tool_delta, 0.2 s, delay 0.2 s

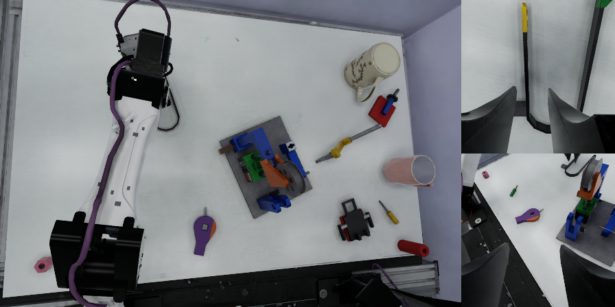R 359 380 -197, -85 21 49, 52 15 84, 54. L -47 668 207, -13 92 38, 94 -1 34, 34. Camera 700, 23 97 12, 97 -23 0

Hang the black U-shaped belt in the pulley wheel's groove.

R500500500500500500501 L499495507500500500501
